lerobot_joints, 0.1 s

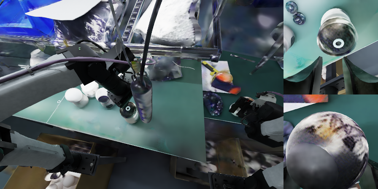R joints -22 125 27 68 0 0, 366 -491 68, 81 -33 -49, -38 -93 -1, 79. L joints -41 98 88 -67 0 0, 250 125 288, 18 -16 -97, -65 -76 0, 33. Camera 60 -24 695, 49 16 -86, 13 -99 -11
{"right_j1.pos": -22.1, "right_j2.pos": 124.8, "right_j3.pos": 27.5, "right_j4.pos": 68.2, "right_j5.pos": -0.2, "right_j6.pos": 0.4, "right_grip.pos": 91, "left_j1.pos": -40.9, "left_j2.pos": 97.8, "left_j3.pos": 88.4, "left_j4.pos": -66.7, "left_j5.pos": 0.0, "left_j6.pos": -0.4, "left_grip.pos": 38}

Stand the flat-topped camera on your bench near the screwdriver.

{"right_j1.pos": -21.0, "right_j2.pos": 106.5, "right_j3.pos": 24.4, "right_j4.pos": 53.1, "right_j5.pos": -0.1, "right_j6.pos": 0.5, "right_grip.pos": 43, "left_j1.pos": -32.3, "left_j2.pos": 93.2, "left_j3.pos": 90.3, "left_j4.pos": -72.1, "left_j5.pos": -0.4, "left_j6.pos": -0.8, "left_grip.pos": 39}
